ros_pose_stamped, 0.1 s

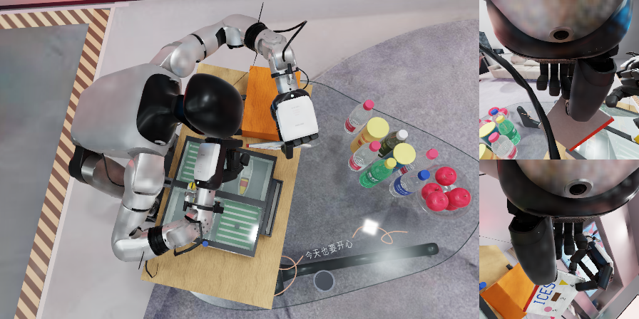R 192 4 448, 63 56 -53, -39 83 40, 46, tips 7 80 205, -10 178 199, -14 78 131, -32 79 122, -51 87 115. L 300 23 456, -34 -18 -92, -33 94 -6, 10, tips -58 -106 196, -69 -156 185, -50 -79 119, -66 -79 108, -83 -83 96. Camera 234 -315 1457, -4 27 -96, 99 16 0
right_pose: {position: {x: 0.1925, y: 0.0044, z: 0.4480}, orientation: {x: -0.100, y: 0.870, z: 0.277, w: 0.396}}
right_gripper: {position: 0.0455}
right_thumb: {thumb_x: 0.0068, thumb_y: 0.0795, thumb_z: 0.2050}
right_index: {index_x: -0.0100, index_y: 0.1782, index_z: 0.1993}
right_middle: {middle_x: -0.0143, middle_y: 0.0783, middle_z: 0.1308}
right_ring: {ring_x: -0.0317, ring_y: 0.0795, ring_z: 0.1217}
right_little: {little_x: -0.0515, little_y: 0.0872, little_z: 0.1153}
left_pose: {position: {x: 0.2999, y: 0.0232, z: 0.4558}, orientation: {x: 0.158, y: -0.968, z: 0.063, w: 0.186}}
left_gripper: {position: 0.0095}
left_thumb: {thumb_x: -0.0580, thumb_y: -0.1059, thumb_z: 0.1964}
left_index: {index_x: -0.0690, index_y: -0.1560, index_z: 0.1845}
left_middle: {middle_x: -0.0496, middle_y: -0.0791, middle_z: 0.1189}
left_ring: {ring_x: -0.0656, ring_y: -0.0785, ring_z: 0.1080}
left_little: {little_x: -0.0833, little_y: -0.0835, little_z: 0.0958}

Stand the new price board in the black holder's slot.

right_pose: {position: {x: 0.1981, y: 0.0050, z: 0.4439}, orientation: {x: -0.104, y: 0.864, z: 0.280, w: 0.405}}
right_gripper: {position: 0.0513}
right_thumb: {thumb_x: 0.0069, thumb_y: 0.0787, thumb_z: 0.2047}
right_little: {little_x: -0.0515, little_y: 0.0872, little_z: 0.1152}
left_pose: {position: {x: 0.2998, y: 0.0232, z: 0.4558}, orientation: {x: 0.158, y: -0.968, z: 0.063, w: 0.186}}
left_gripper: {position: 0.0000}
left_thumb: {thumb_x: -0.0580, thumb_y: -0.1058, thumb_z: 0.1964}
left_index: {index_x: -0.0689, index_y: -0.1558, index_z: 0.1845}
